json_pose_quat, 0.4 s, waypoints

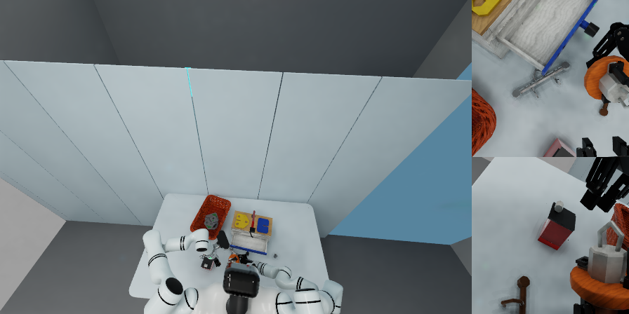R 241 1 93, 31 70 -64, 91 -2 42, 30. L 219 113 155, 1 -16 -99, -88 -47 6, 31. Camera -67 14 1340, 68 2 -73, 5 -100 2
{"right": {"position": [0.241, 0.001, 0.093], "rotation": [0.119, -0.587, -0.689, -0.409], "gripper": 0.030}, "left": {"position": [0.219, 0.113, 0.155], "rotation": [0.064, 0.855, -0.513, 0.045], "gripper": 0.031}}

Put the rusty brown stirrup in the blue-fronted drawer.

{"right": {"position": [0.246, -0.042, 0.138], "rotation": [0.212, -0.612, -0.610, -0.455], "gripper": 0.001}, "left": {"position": [0.192, 0.111, 0.138], "rotation": [0.111, 0.784, -0.601, 0.108], "gripper": 0.032}}
